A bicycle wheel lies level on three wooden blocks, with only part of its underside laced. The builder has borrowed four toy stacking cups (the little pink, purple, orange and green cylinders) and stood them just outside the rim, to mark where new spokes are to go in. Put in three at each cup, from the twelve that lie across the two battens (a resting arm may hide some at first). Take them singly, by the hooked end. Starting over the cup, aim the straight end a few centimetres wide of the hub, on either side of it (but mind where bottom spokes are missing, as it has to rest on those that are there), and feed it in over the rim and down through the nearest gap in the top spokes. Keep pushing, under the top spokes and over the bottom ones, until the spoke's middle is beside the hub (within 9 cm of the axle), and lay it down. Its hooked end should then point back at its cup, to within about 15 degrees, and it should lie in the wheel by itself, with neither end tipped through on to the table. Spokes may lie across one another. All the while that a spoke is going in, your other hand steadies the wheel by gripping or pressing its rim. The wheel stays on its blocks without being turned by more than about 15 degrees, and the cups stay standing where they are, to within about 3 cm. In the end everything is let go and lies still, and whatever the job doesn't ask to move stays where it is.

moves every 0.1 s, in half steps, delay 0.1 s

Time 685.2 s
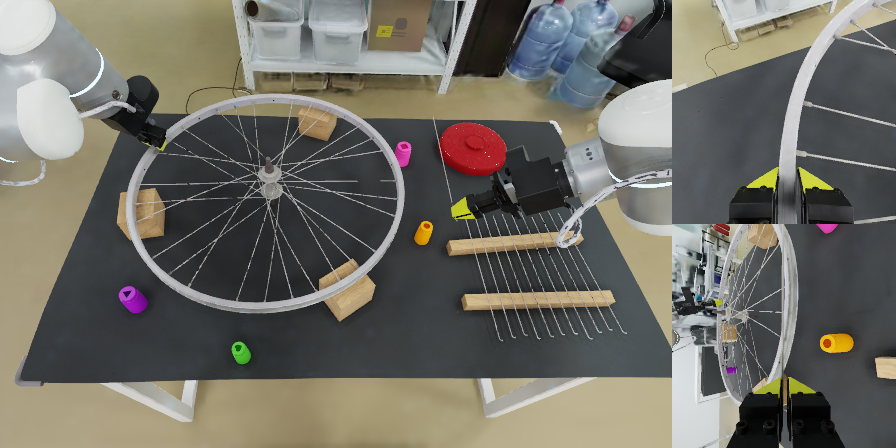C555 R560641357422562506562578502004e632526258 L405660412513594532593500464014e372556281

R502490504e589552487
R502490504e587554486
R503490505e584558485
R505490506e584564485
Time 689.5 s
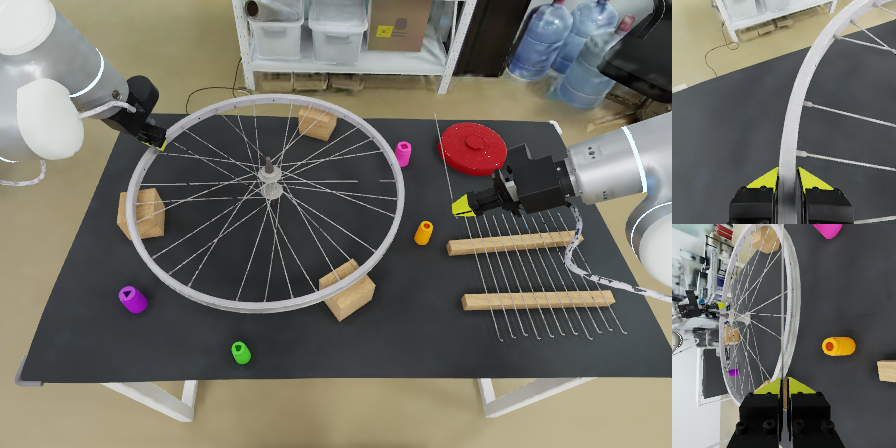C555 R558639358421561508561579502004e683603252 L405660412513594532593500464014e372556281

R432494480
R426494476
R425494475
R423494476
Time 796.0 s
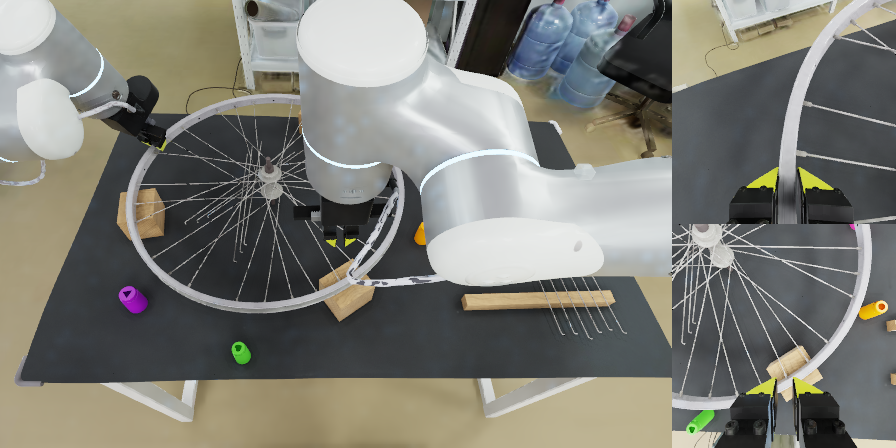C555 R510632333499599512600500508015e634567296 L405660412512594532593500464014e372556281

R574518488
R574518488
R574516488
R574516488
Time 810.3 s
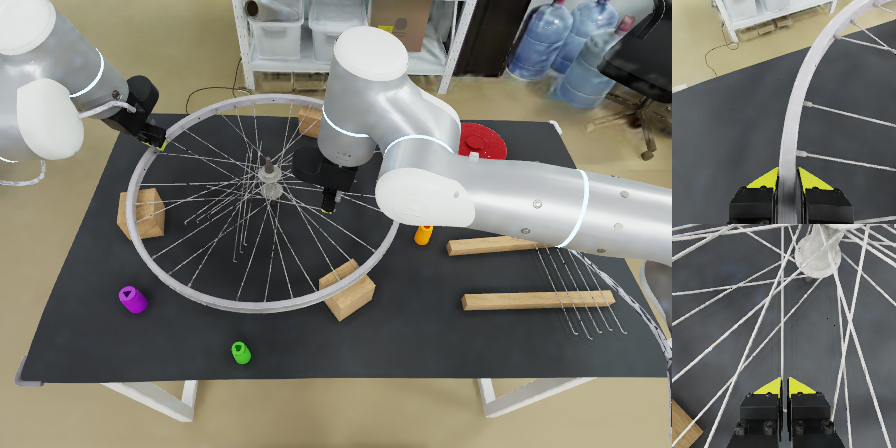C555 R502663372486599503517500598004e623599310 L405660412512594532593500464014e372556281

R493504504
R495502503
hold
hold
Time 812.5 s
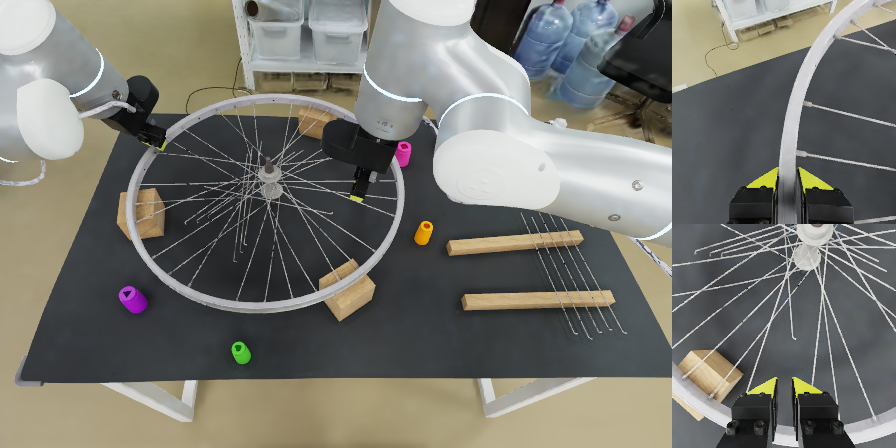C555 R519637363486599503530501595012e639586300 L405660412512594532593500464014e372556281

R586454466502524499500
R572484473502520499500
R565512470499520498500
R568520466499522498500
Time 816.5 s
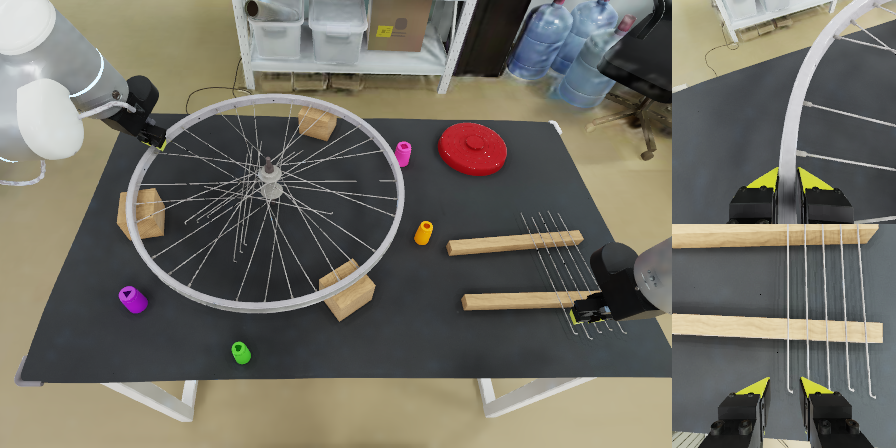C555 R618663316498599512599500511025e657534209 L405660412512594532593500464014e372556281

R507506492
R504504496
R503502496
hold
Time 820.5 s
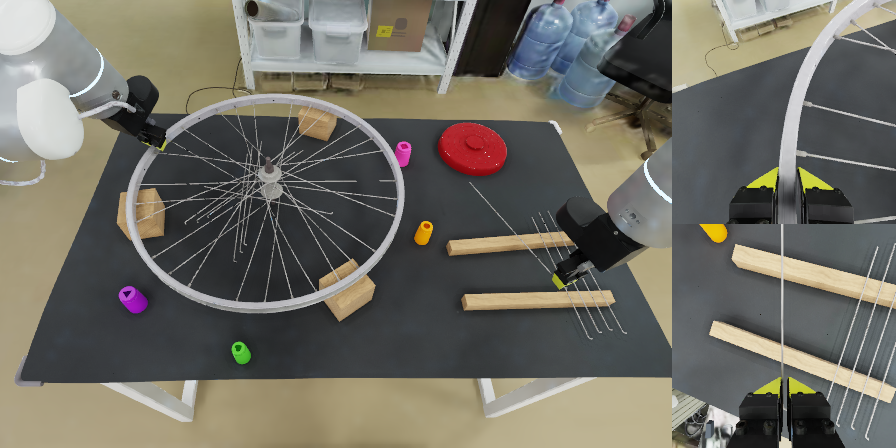C555 R603649329492600497589508545004e678561227 L405660412512594532593500464014e372556281

R453466541493466512497
R455472540492466511497
R454480543492466511497
R452486542492464511497
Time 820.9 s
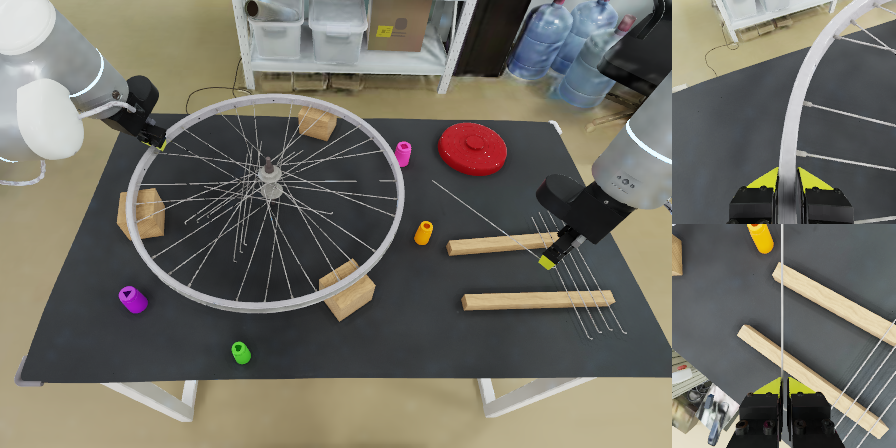C555 R596643335488599488574517566004e679571242 L405660412512594532593500464014e372556281

R451494540492464511497
R449496541489464510497
R449498541489464510497
R446498545489466510497
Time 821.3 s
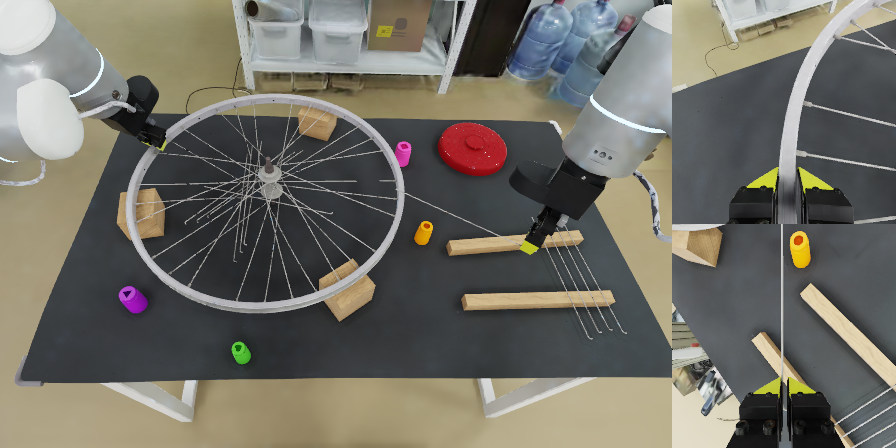C555 R588643342488597477552526581004e675579259 L405660412512594532593500464014e372556281

R442498545489466510497
R439498548489464510497
R437500549491470509497
R440502545494478505497
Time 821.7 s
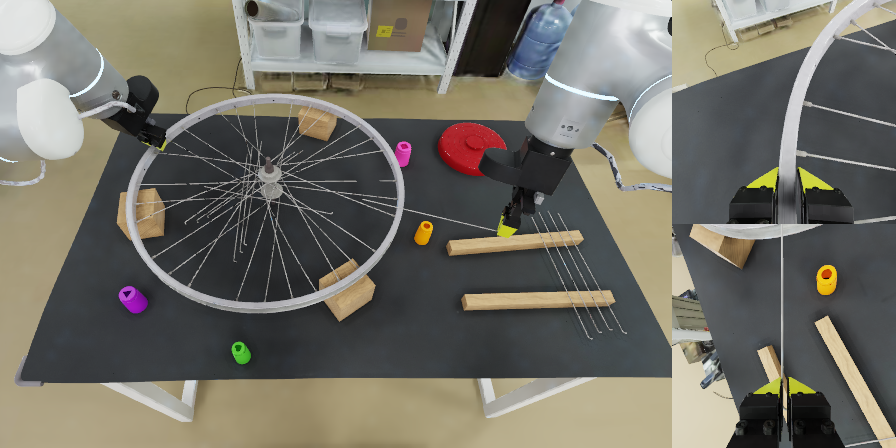C555 R579642349489594468530534589004e667585276 L405660412512594532593500464014e372556281

R452504535496484504497
R462508528497490504497
R471512523496494502497
R478512518
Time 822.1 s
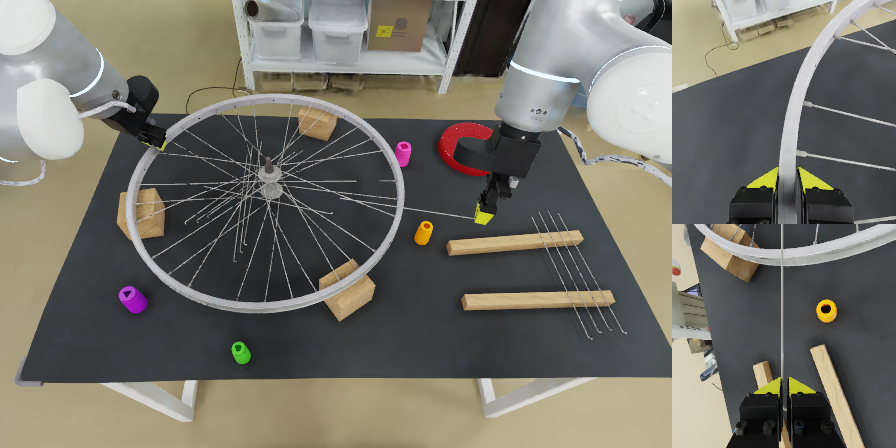C555 R572643355490593465521537591004e660588285 L405660412512594532593500464014e372556281

R480512514498496501497
R486508512
R487508509
R488508508
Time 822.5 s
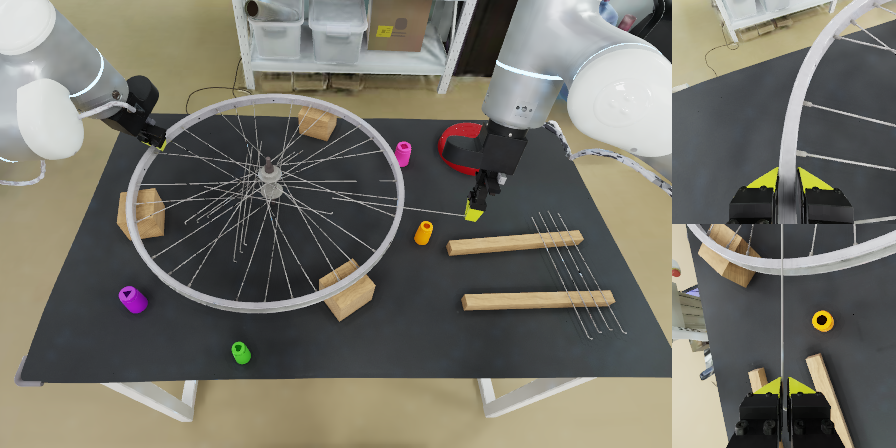C555 R569645358490593464520537591004e657589288 L405660412512594532593500464014e372556281

R490508507
R490508507
R490508507
R491506504
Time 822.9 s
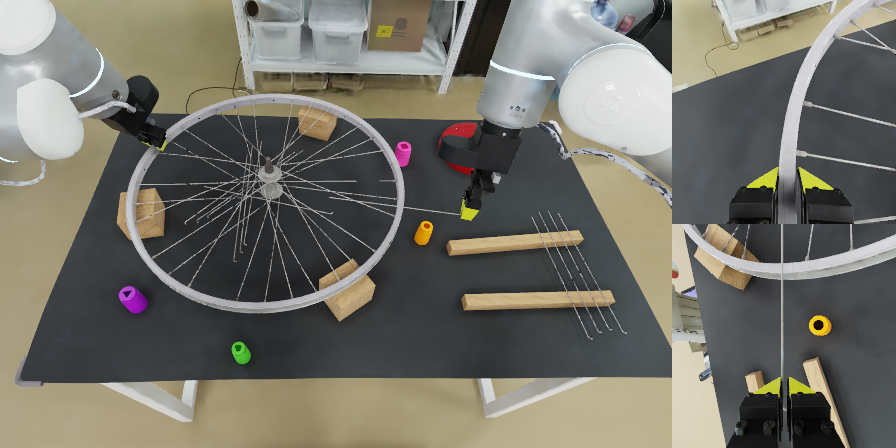C555 R567646359491593464520537591004e656590290 L405660412512594532593500464014e372556281

R495504503
hold
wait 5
R481510503504498494497
R462518505507498488497
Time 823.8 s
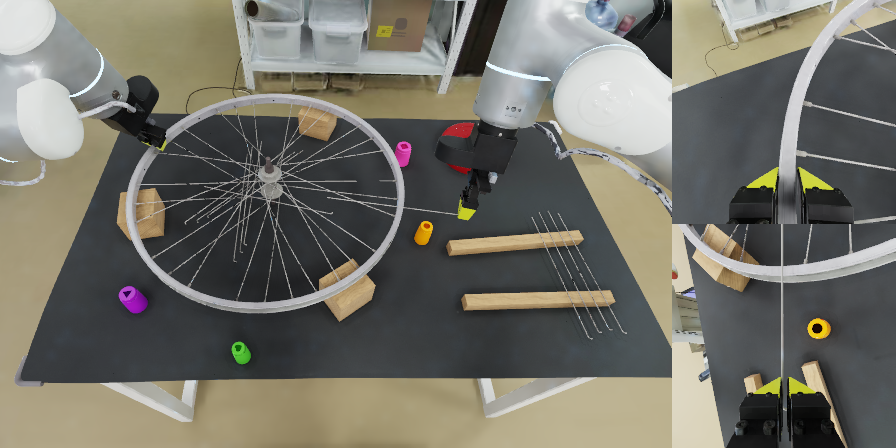C555 R567647360492593465521536591004e654590291 L405660412512594532593500464014e372556281

R446522500511496490497
R445524501511494495497
R438518502514494497497
R428514504517496498497
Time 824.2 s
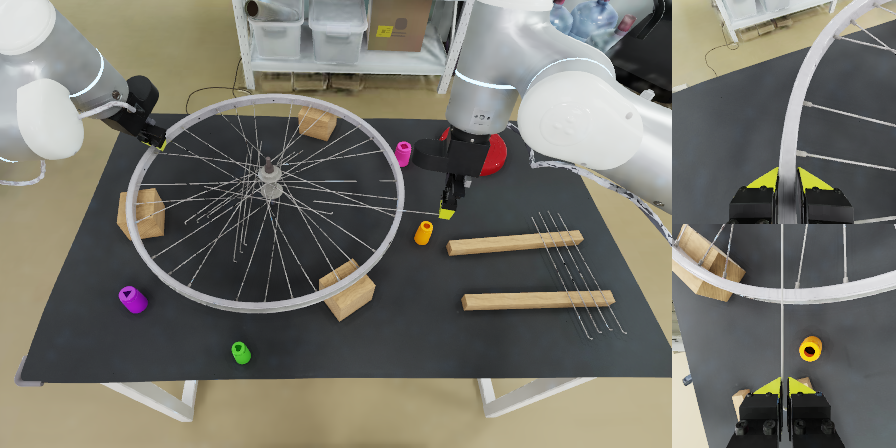C555 R556651363497597474521526594004e650590295 L405660412512594532593500464014e372556281

R445508496513496498497
R443508497513496498497
R436508507515496499497
R448508499511494499497
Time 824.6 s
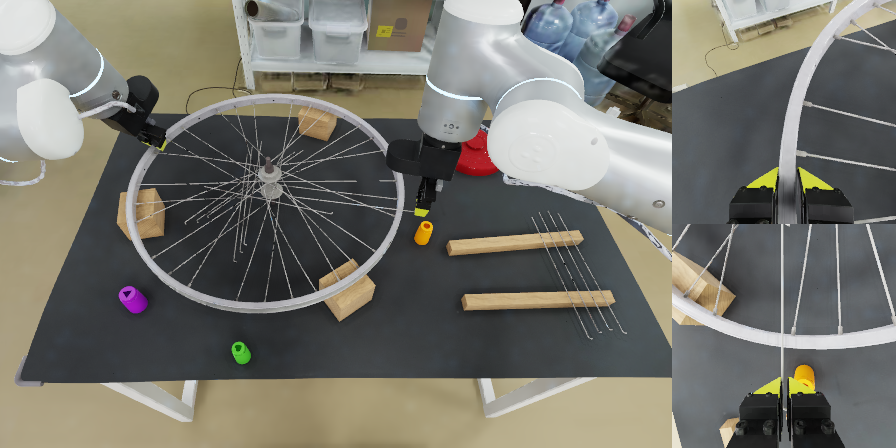C555 R544652365497599485520515597004e646591298 L405660412512594532593500464014e372556281

R447508497510496497497
R438506506516498496497
R450504498511496499497
R453512494509496500497
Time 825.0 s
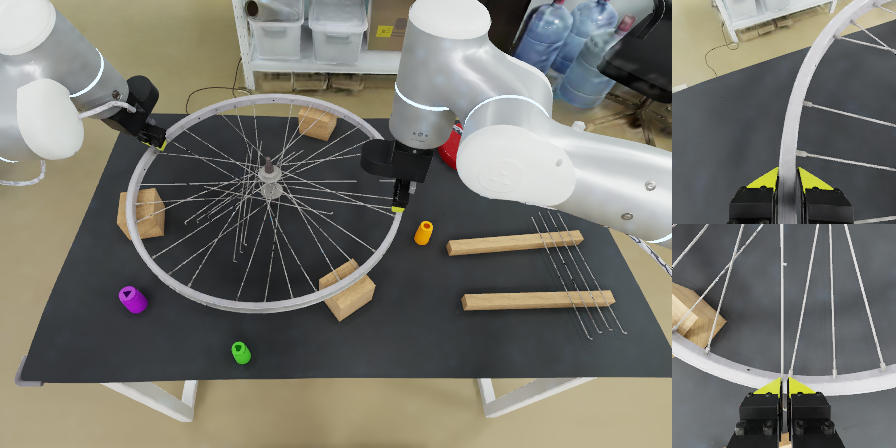C555 R534652365499600494518506598004e641592301 L405660412512594532593500464014e372556281

R452518506513500503497
R440522501509498505497
R439522499504496504497
R439518503
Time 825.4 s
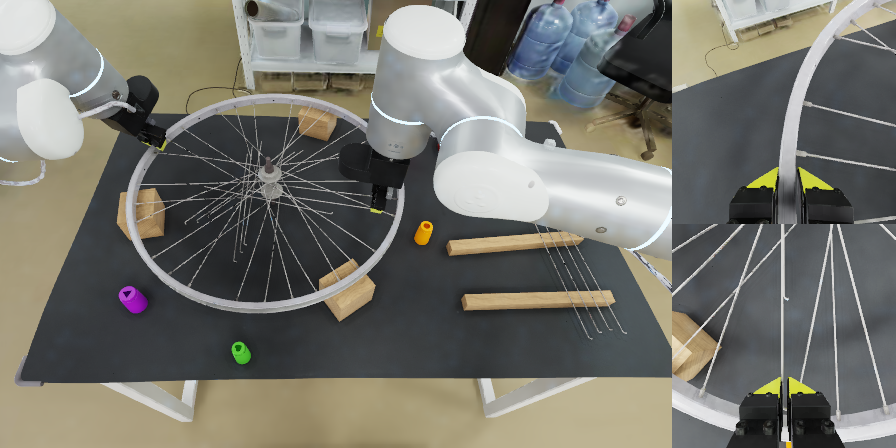C555 R523655367496600501518499598004e636594304 L405660412512594532593500464014e372556281

R440516505500500504497
R441514507
R450514507499500503497
R460510504
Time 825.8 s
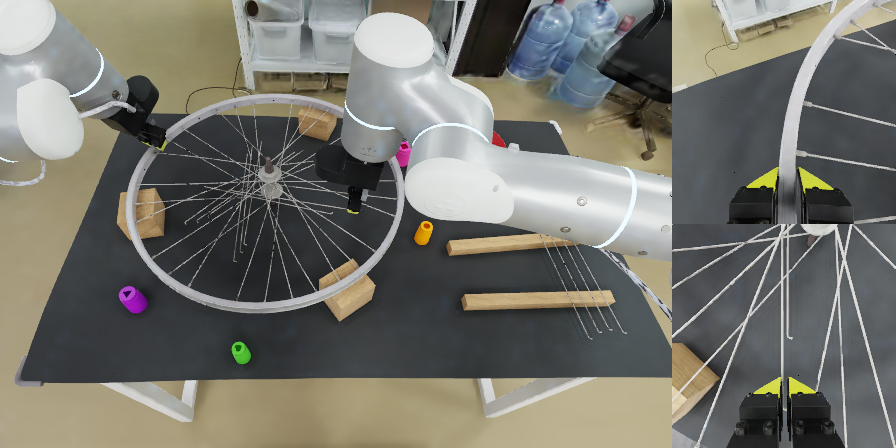C555 R513658369493600502518500598004e630596307 L405660412512594532593500464014e372556281

R472516503500500504497
R481520503501500506497
R491524500501500506497
R495524498
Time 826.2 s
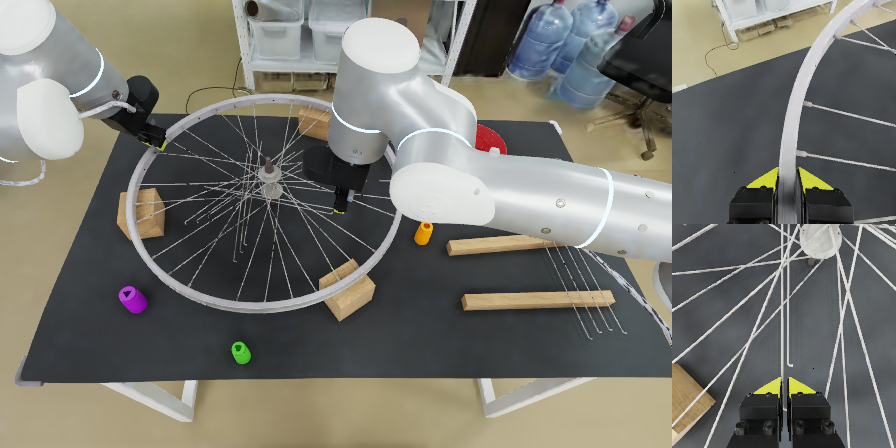C555 R508660370489599503517499599004e627598308 L405660412512594532593500464014e372556281

R496520496497500504497
R495516498
R497512499499502503497
R494508501
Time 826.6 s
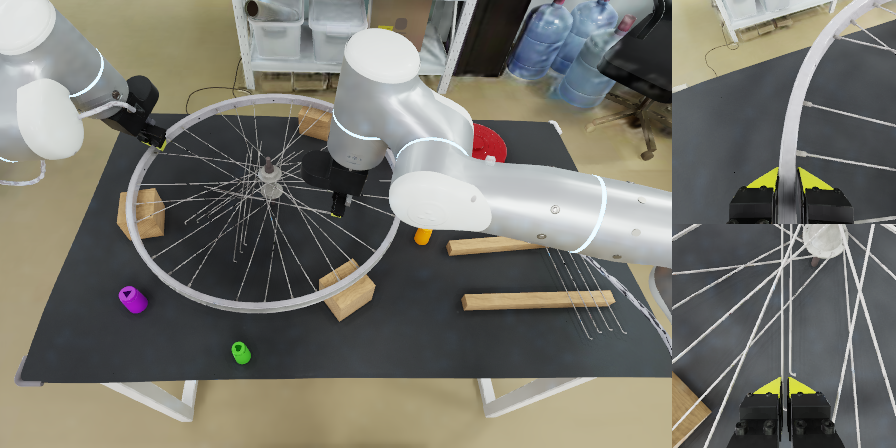C555 R506663370487599503517500598004e627601309 L405660412512594532593500464014e372556281

R493508499
R491506500
R496502500
hold
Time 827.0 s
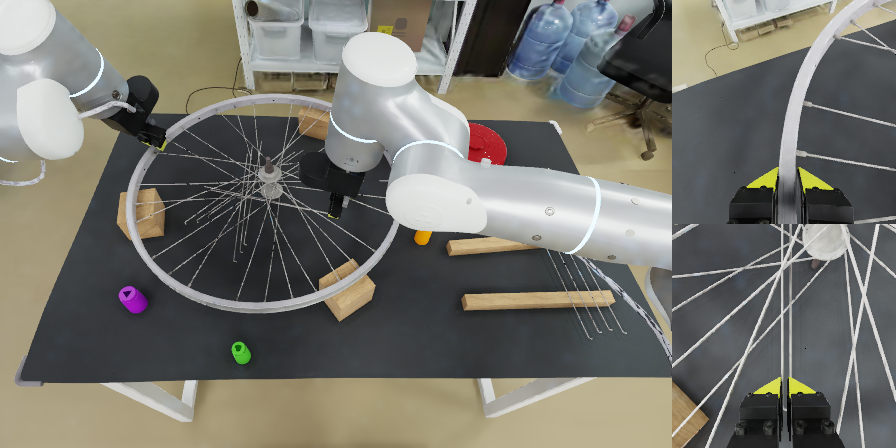C555 R505664370487599502518500598004e627601309 L405660412512594532593500464014e372556281

hold
hold
R500500500500500500514
R500500500500500500508
hold
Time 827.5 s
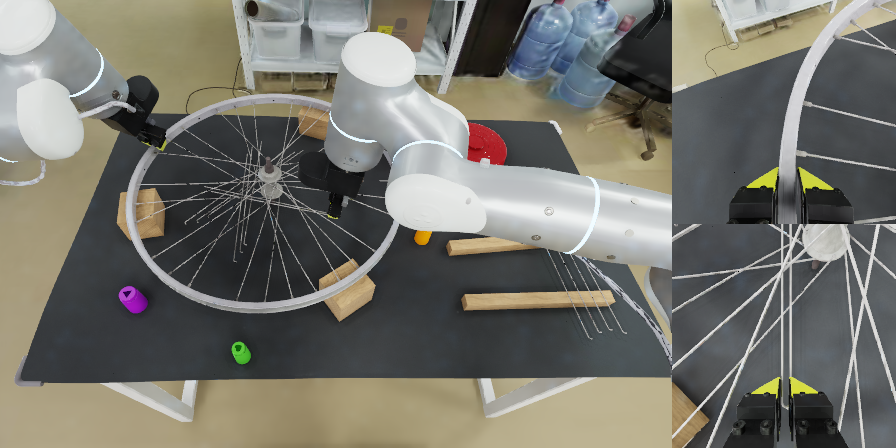C555 R505664370487599502518500598013e627601309 L405660412512594532593500464014e372556281

hold
hold
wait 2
R500484500
R503468501
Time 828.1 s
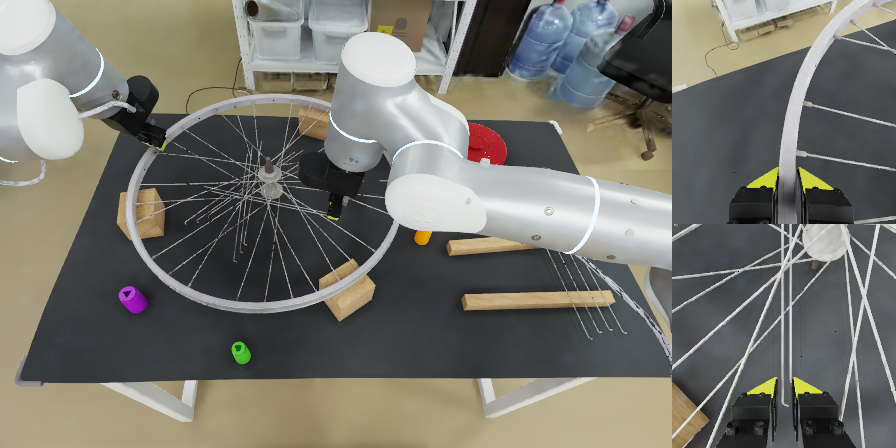C555 R505664370487599502518501598012e627600309 L405660412512594532593500464014e372556281

R509442500
R514424502
R542414490
R568410475503504501500
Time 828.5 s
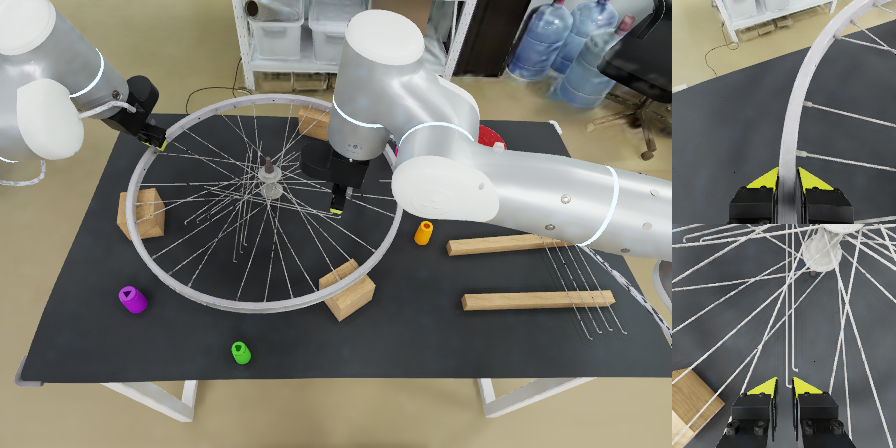C555 R508652368487599501517501598012e630595307 L405660412512594532593500464014e372556281

R589410467503512501500
R594414465502516499500
R598420463502522499500
R599422460504530500500
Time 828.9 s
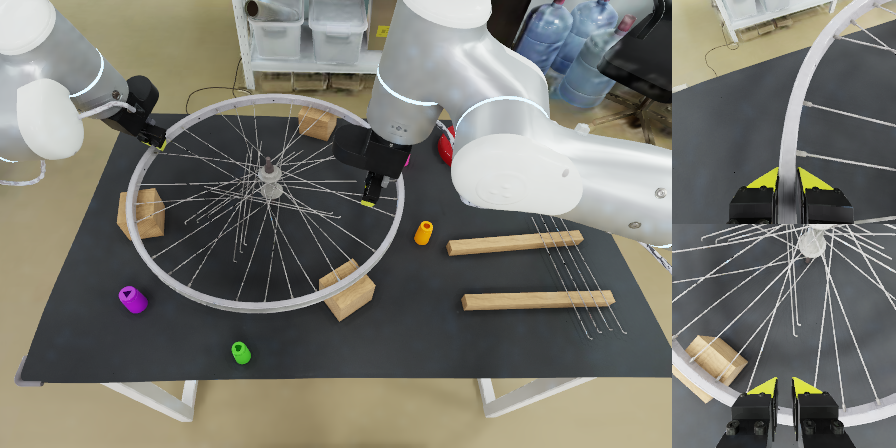C555 R524637360488599502529502596012e643588298 L405660412512594532593500464014e372556281

R590456465504528498500
R581488469502522499500
R573516468499522498500
R573522468499524498500
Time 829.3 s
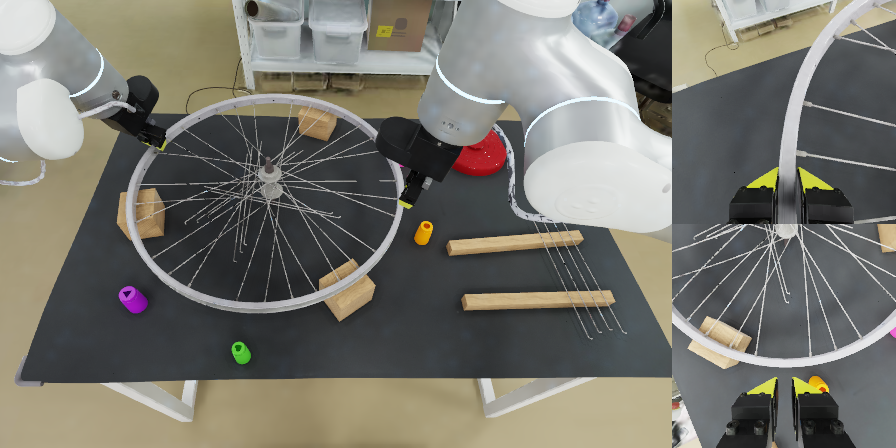C555 R539632354488599505546501589012e656583287 L405660412512594532593500464014e372556281

R571522467499524498505
R572522469499526498505
R572522469501526497500
R572522469501526497500
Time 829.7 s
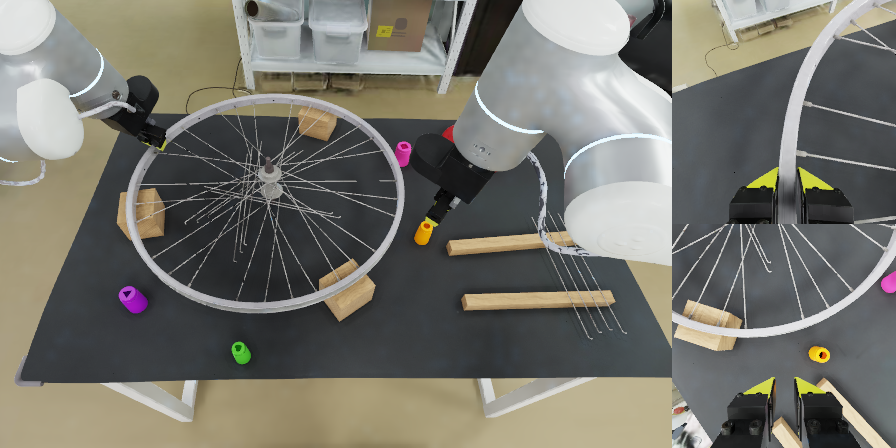C555 R551637348490599507562501578016e665581276 L405660412512594532593500464014e372556281

R571522467499528498500
R571522467499528498500
R571522467499528498500
R571522467499528498500
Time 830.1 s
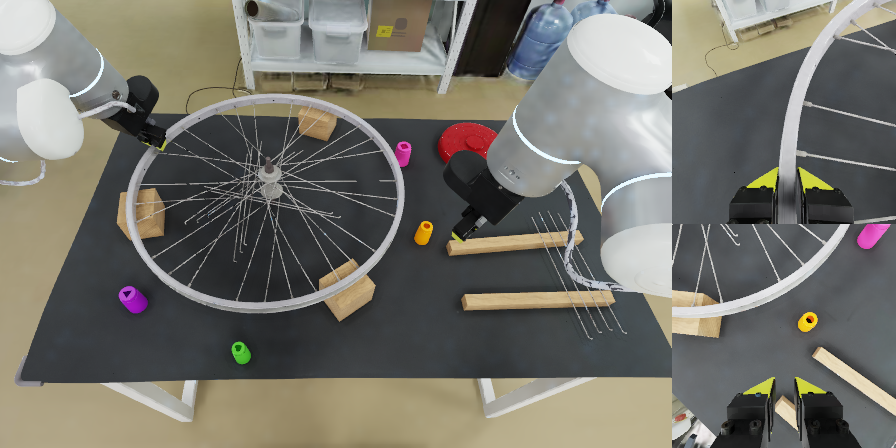C555 R563641342491599509577501564016e673578263 L405660412512594532593500464014e372556281

R573522466501528497505
R573524466500528496505
R572524464498526496500
R571524467499526498500
